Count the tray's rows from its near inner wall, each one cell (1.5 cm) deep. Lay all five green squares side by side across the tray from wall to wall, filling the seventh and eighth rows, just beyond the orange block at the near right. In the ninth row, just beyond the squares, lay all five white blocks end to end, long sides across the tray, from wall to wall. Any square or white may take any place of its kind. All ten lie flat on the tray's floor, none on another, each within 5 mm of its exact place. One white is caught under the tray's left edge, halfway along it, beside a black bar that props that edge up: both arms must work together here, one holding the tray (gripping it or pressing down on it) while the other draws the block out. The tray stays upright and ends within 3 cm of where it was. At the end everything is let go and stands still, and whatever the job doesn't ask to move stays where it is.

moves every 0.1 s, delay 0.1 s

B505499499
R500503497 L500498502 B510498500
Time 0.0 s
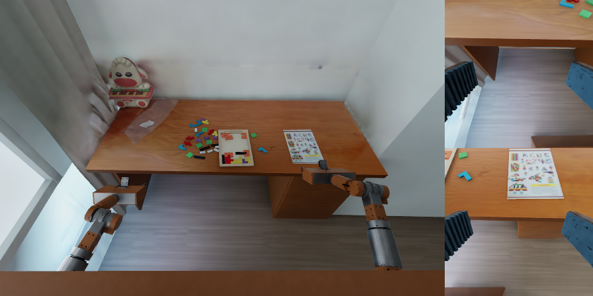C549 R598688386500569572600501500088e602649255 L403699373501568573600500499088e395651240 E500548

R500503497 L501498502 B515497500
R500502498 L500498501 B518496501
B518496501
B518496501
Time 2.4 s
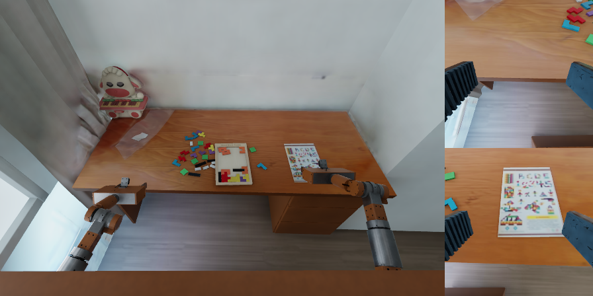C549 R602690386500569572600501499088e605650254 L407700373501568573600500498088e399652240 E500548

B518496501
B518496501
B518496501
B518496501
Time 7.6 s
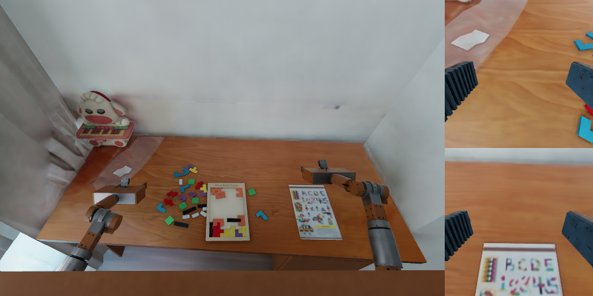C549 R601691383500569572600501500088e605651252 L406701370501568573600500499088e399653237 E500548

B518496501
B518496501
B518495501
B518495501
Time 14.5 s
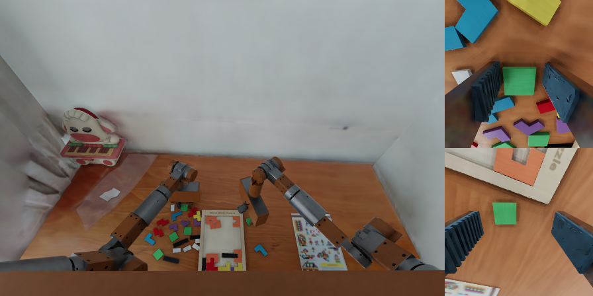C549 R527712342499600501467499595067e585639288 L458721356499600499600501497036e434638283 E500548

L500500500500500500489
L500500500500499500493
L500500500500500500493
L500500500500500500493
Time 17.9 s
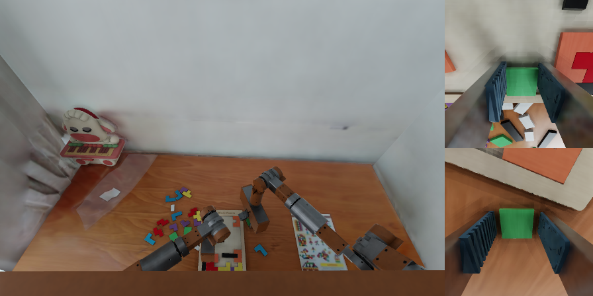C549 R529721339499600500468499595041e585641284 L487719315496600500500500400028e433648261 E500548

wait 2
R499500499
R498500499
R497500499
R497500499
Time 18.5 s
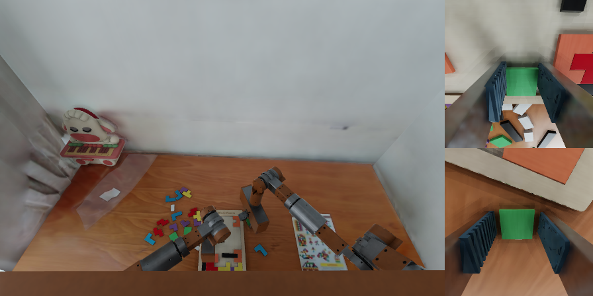C549 R529721339500600501468499595041e585641284 L487719314496600500500500400028e433648260 E500548

R498500499500500500480 L500500500500500500514
R499500500501500500480 L500500500500500500510
R499500501501500500488
R500500499500500500493
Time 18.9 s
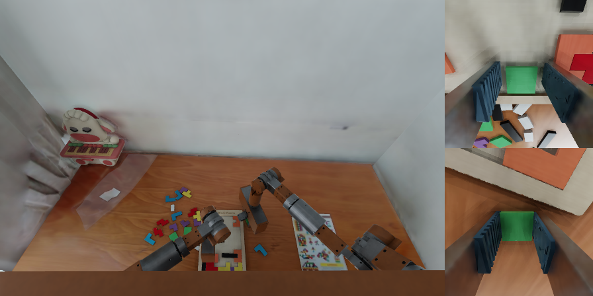C549 R528721339500600501467499595028e585641284 L487719314496600500500500400039e433648260 E500548

R500500500500500500493
R500500500500500500493
hold
R500493500 L499495500
R500485500 L500489500
R492483488500505504490 L488488499500506500500e494503494
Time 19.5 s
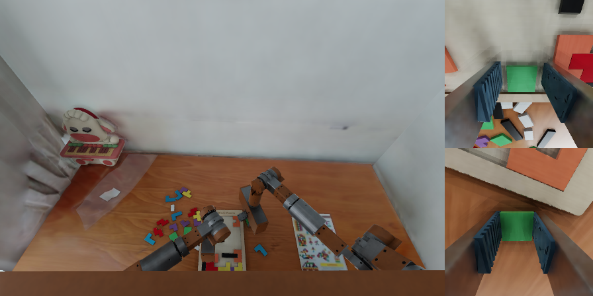C549 R528719338500600501467499594028e585642283 L487717314497600500500500400038e432648260 E500548

R483484475499510508490 L476489497500511500500e482506492
R476493460497515513490 L457497494500519499504
R471499451497518516490 L443502493500526499500
R477503456497515513490 L434505492500527500500
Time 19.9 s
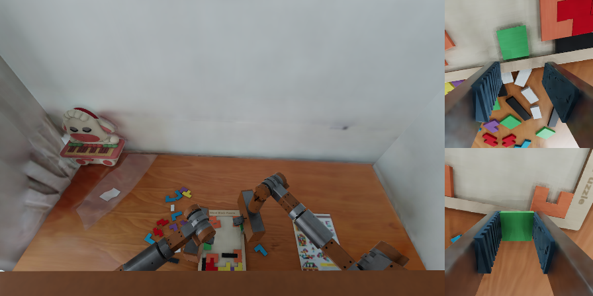C549 R519714326485599500485497599028e587646273 L475713313498600501477500403041e421650258 E500548

R482504465498512510490 L436505492500527500500
R490507481499507505490 L441505493500524500500e441497492
R497509491 L448504494500522500500e449494492
R500505498 L462505494500516500500
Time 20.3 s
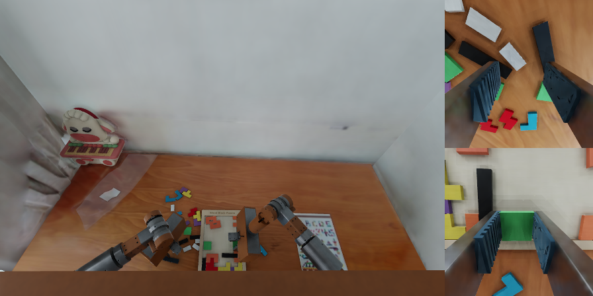C549 R512715314473596500499499600028e588651259 L452715310499600501445500416042e396651256 E500548

L470507496500511501500
L484508498500506500500
L494508500
L498505499
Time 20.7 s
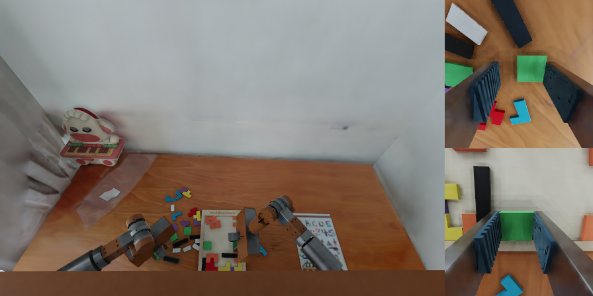C549 R512716314473596501499499600028e588651259 L440718309499600501431500427042e383648254 E500548

Le505502497
Le505502498
hold
hold
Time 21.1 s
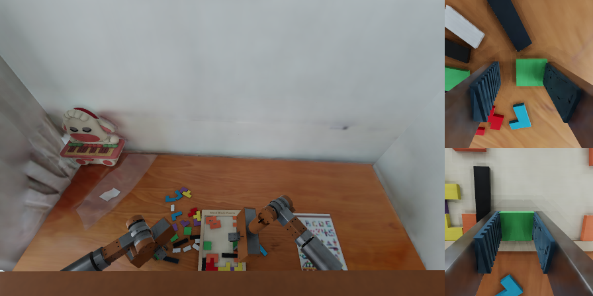C549 R512716314473596501499499600028e588651259 L440719308500600501431501428042e384649253 E500548

hold
R500502501 L497502497
R500504503 L494504494
R501504502 L496506495
R502504500 L498507498
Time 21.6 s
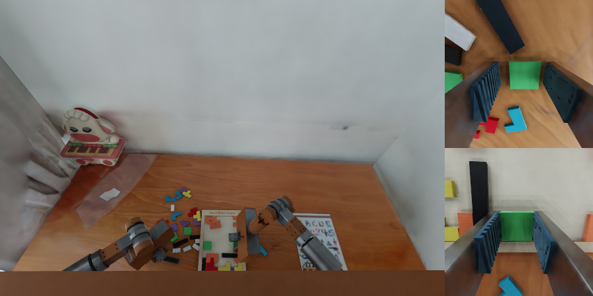C549 R513718314473596500500499600028e588651259 L439720307500600501431500428042e383649252 E500548

R503502499 L499504500
R503501498
R502500499
Le505502498
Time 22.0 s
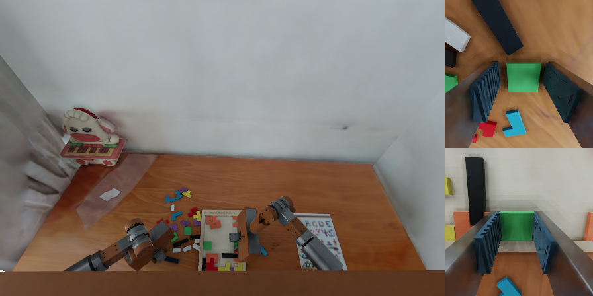C549 R513718315473596501499499600028e589651259 L439721307500600501431500428042e383649251 E500548

Le505502498
hold
hold
hold
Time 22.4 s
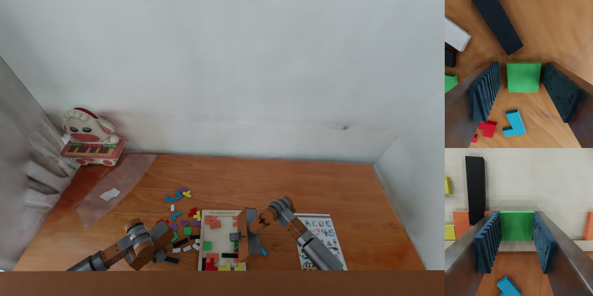C549 R513718315473596501499499600028e589651259 L439721307500600501431500428042e384649251 E500548

R500500499
R500500498
hold
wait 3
R500500500500501500514 L500500500500500501478
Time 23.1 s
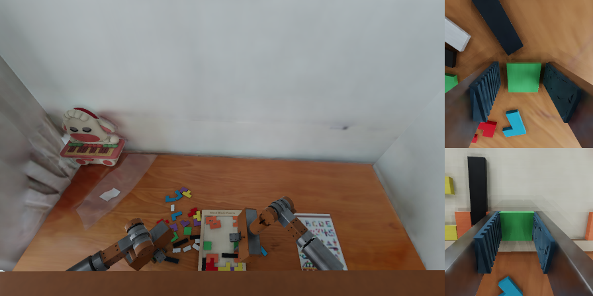C549 R513718314473596501499499600028e589651258 L439721307500600501431500428042e384649251 E500548

R500500500500501500510 L500500500500500500478
L500501500499500500486
L500500499500500500493
L501500500500500500493
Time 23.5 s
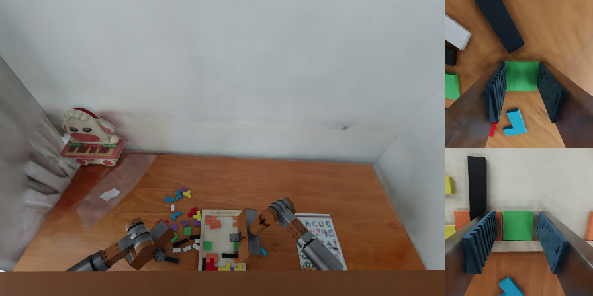C549 R513718314473596501500499600038e589651258 L439721307500600501431500427028e384649251 E500548

L500501499500500500493
hold
R500494500 L500492500
R500488500 L500485500
R513486502500500498500 L515483502500494500490
